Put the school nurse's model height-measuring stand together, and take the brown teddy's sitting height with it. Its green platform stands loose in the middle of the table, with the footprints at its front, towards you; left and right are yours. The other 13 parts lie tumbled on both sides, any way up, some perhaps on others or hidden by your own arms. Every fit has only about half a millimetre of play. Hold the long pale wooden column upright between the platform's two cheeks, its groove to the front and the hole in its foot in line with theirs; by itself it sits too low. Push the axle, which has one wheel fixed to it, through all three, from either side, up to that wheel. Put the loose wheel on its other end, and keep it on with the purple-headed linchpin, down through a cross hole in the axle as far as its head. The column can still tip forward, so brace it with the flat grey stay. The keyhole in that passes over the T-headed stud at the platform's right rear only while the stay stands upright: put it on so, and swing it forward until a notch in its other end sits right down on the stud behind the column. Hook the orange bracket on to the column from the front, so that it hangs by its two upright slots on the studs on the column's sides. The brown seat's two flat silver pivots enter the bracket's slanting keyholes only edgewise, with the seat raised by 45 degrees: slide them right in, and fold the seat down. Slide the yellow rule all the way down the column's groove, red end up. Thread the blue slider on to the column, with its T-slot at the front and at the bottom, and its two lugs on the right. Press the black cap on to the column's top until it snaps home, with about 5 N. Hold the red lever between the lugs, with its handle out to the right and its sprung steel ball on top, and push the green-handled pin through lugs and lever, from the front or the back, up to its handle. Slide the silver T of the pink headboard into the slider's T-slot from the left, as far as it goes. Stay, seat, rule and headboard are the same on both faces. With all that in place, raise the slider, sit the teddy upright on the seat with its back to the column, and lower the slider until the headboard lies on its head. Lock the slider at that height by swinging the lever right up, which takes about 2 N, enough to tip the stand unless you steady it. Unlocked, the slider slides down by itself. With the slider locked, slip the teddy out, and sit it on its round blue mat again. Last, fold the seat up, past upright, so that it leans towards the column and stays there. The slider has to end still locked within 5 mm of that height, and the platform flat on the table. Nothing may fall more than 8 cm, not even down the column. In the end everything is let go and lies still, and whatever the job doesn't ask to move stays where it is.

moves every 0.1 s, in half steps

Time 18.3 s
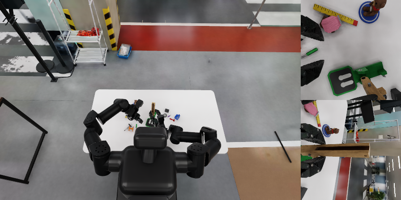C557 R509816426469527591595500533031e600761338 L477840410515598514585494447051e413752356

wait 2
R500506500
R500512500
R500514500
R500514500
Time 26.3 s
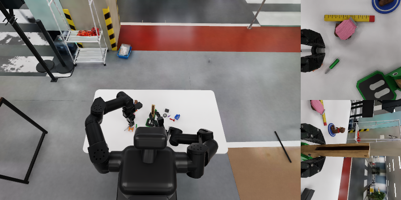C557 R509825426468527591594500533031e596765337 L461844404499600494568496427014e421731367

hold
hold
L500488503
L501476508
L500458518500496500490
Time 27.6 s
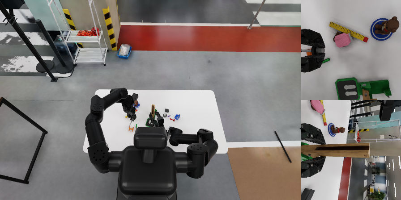C557 R509825426468527591594500533031e596765337 L465832411509599492592488461014e421729367

L503496515497462495490
L501498517497462495490
L501500514497464495490
L507500516497464495490
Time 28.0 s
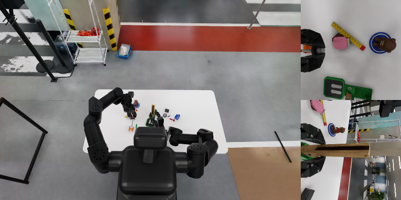C557 R509825426468527591594500533031e596765337 L467832415515599493598484488014e418731366

L510498516497464495490
L511500515497464495490
L510502513497464495490
L512504510497466495490
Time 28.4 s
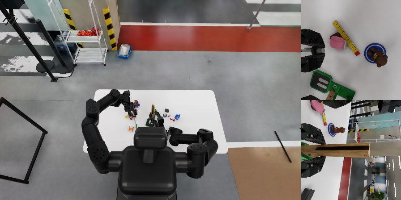C557 R509825426468527591594500533031e596765337 L469831419521598496597480515014e414733364

L512504510497466495490
L512504510495466493490e480530480
L511506512495466493490e481536479
L517508511496464492490
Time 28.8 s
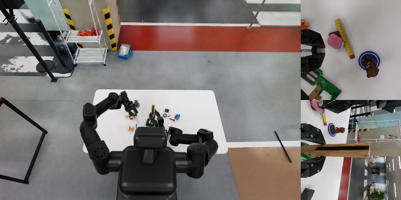C557 R509825426468527591594500533031e596765337 L470833422525597500589477540014e410738360

L517508511496464492490
L515508510495464493490
L514510512497464495490e494540479
L517510511497466495490e497548476
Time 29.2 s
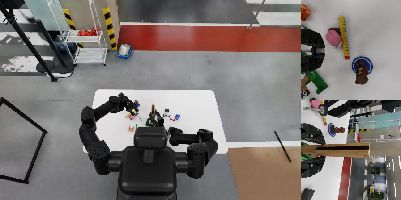C557 R509825426468527591594500533031e596765337 L473834426528596505573475563014e408743357

L521512510495464491490
L518512513496464492490
L517512511496466492490
L517514511497466495490e512548479
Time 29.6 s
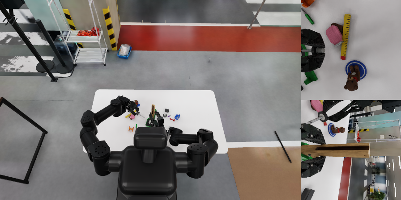C557 R509825426468527591594500533031e596765337 L474837429530595511553474581014e408750354

L518514513497466495490e519556477
L525514508496466489490
L517514511496466492490
L519512505497478495490
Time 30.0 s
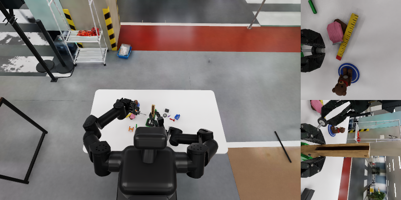C557 R509825426468527591594500533031e596765337 L477840432531594516531474592014e412758351

L523510498500490497490e523532488
L517510499498494499490e522534487
L518510494498494496490
L514508499
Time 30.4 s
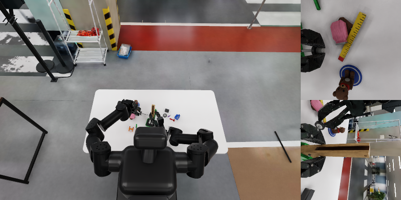C557 R509825426468527591594500533031e596765337 L480842432532593517526474593014e415762349

L513508497
L515508497
L505508497
L501504498e508510496
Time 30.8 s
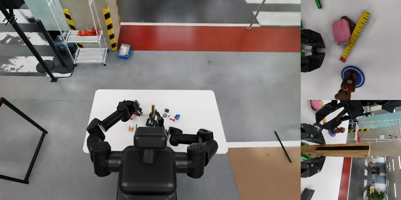C557 R509825426468527591594500533031e596765337 L482843431532593517525474593014e416763349

Le507508495
L504500498
hold
hold
L508498499
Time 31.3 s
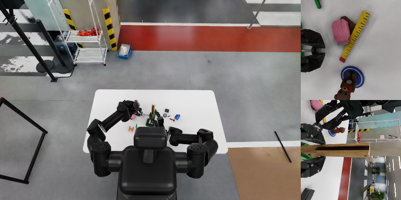C557 R509825426468527591594500533031e596765337 L482844431532593518525474593014e417764349

L514498499501502498490
L517498499504504498490
L513500497
L508502496
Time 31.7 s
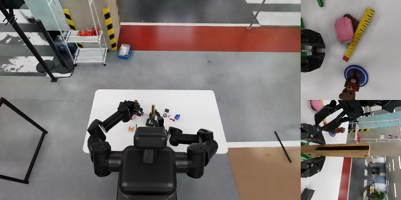C557 R509825426468527591594500533031e596765337 L484843431533593519527472592014e417764348

hold
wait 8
L501500498
L504500498501500498490
L506498500
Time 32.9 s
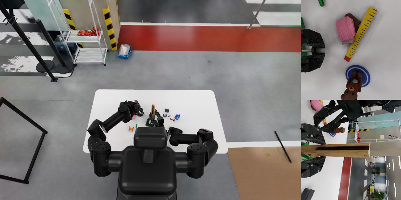C557 R509825427468527591594500533031e596765337 L486843431533592519527471592014e418765348

L504500498
L506498500
L507498498
L510500498
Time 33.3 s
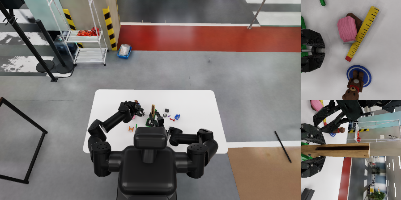C557 R509825427468527591594500533031e596765337 L486843431533592519526471592014e418765348

L514500496
L514500496
L512500495
L515500494
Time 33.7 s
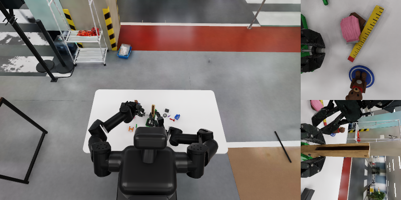C557 R509825427469527591595500533031e596765337 L488843430533592519526471592014e419766348

L517500496
L518500494
L514500496e511510496
L512500495e509510495
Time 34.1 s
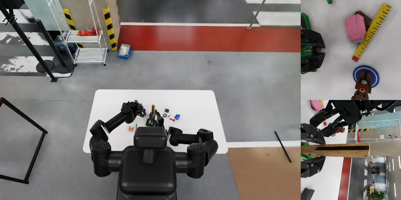C557 R509825427469527591595500533031e596765337 L491843429533592519527471592014e421767348

L515500494
L512500495
L512500495
L512500495
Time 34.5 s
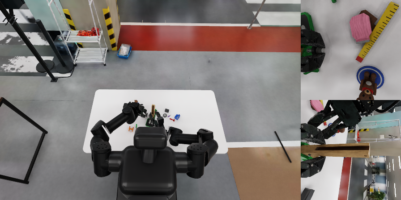C557 R509825427469527591595500533031e596765337 L494844429533592519526471592014e422767348

L514500496
L514500496
L514500496
L515500494
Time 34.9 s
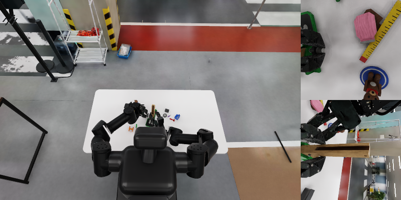C557 R509825427469527591595500533031e596765337 L496844428533592519526471592014e424768348

L514500496
L515500494
L516500493
L514500496
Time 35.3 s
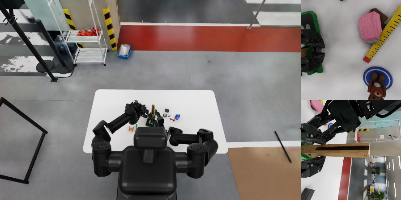C557 R509825427469527591595500533031e596765337 L498844427533592519526471592014e425768348

L517500496
L515500494
L512500495
L508500496
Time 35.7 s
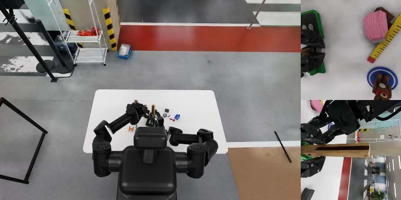C557 R509825427469527591595500533031e596765337 L500844427533592519526471592014e426768348

L505500497
hold
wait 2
R500500500501500498514
R500500500501500498509
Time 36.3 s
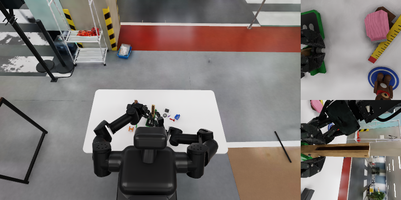C557 R508825426468527591594500533034e596765337 L501844426533592519526471592014e426768348

R500500500500500500508
hold
hold
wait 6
R508496491
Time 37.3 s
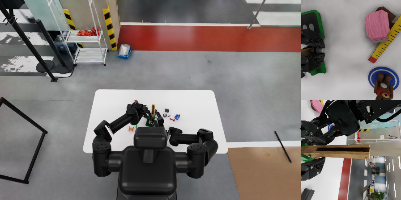C557 R509825426468527591594500533039e596765336 L501844426533592519527471592014e426769348

R512494479
R518492460497500503500
R519490446495498506500
R518494463486496514509
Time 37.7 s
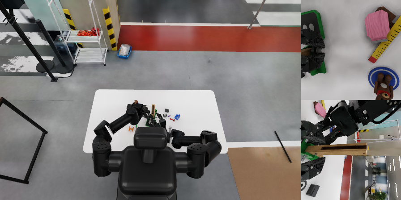C557 R512823419467529590594505533039e602763333 L501844426533592519527471592014e426769348

R514500483479496522509
R514498499480496527507
R513498503480496530500
R519502503480496530500
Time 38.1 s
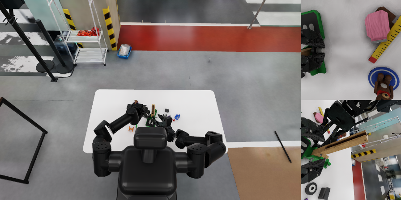C557 R514824418457535583589529534046e607760330 L501844426533592519527471592014e426769348

R516500503481498531500
R517502504481498531500e516498474
R514504502482498534500
R520506504485502534500
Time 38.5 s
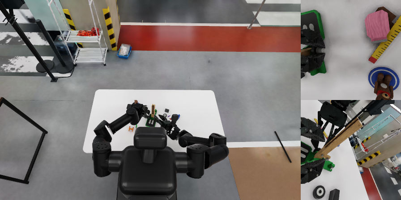C557 R516824418446534578578555530046e611759326 L501844426533592519527471592014e426769348

R520506504485502534500
R517506504485504534500
R517506504486506532500
R513506500487506534500
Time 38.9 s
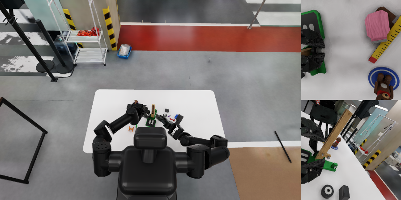C557 R519825419441528576564574522046e612760324 L501844426533592519527471592014e426769348

R512506502487508534500
R512506502487510534500
R507506501487510534500
R510506501486512532500
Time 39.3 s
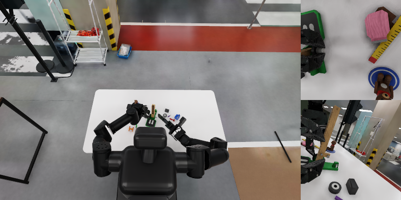C557 R522825419441520578542590509046e611763320 L501844426533592519527471592014e426769348

R509504502486514532500
R507504501486516532500e488526474
R508506499486518532500e486526473
R511506499484520531500
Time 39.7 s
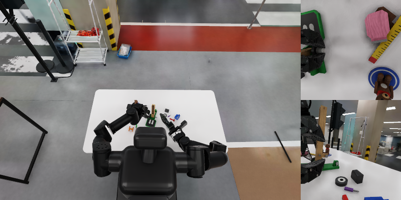C557 R525826420447515583520598495046e609766316 L501844426533592519527471592014e426769348

R510506501484520528500
R506500502484520528500
R507502501483520530500
R507502501481520529500
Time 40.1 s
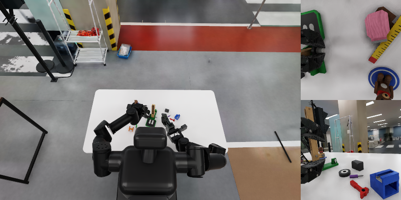C557 R528828420456516588498598481046e607769313 L501844426533592519527471592014e426769348

R509504502481520526500
R507502501481520526500
R508502499478522526500
R507502501477520525500
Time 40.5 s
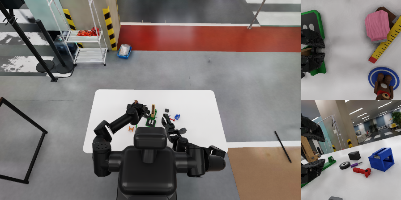C557 R530829421466523591479593469046e606771310 L501844426533592519527471592014e426769348

R506500502478520523500
R509500502478520523500e483522467
R506500500477518525500e478526461
R513502500474520525500
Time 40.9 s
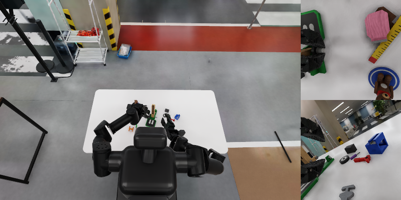C557 R533831421475536590457579457046e603775305 L501844426533592519527471592014e426769348

R513500503474518525500
R509496505477516525500e470524470
R510498503475516523500e460530467
R512502502474518525500
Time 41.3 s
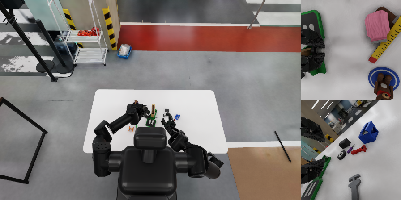C557 R535832421478549584440561449046e598779300 L501844426533592519527471592014e426769348

R512500505475516526500
R512498505475516526500e456524487
R515500504474514525500e446528486
R510500503474514528500
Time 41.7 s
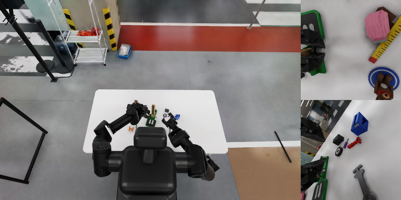C557 R537833420475561575426538445046e590783299 L501844426533592519527471592014e426769348

R515498507475516526500
R514496509475514526500
R511494509477512528500e449518517
R512502510477512528500e451516521
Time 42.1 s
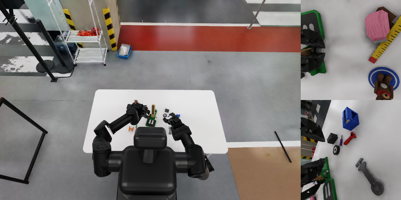C557 R539833421469569565417513446046e583786301 L501844426533592519527471592014e426769348

R509506511478512526500
R506512515487508515500
R499518517494504508500
R493522512496502505500e457510508
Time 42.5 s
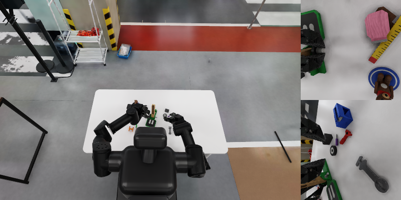C557 R541836423465571561414501450046e579787305 L501844426533592519527471592014e426769348

R494516510e451512503
R488514505498500506500
R492514504
R496512507e472504502
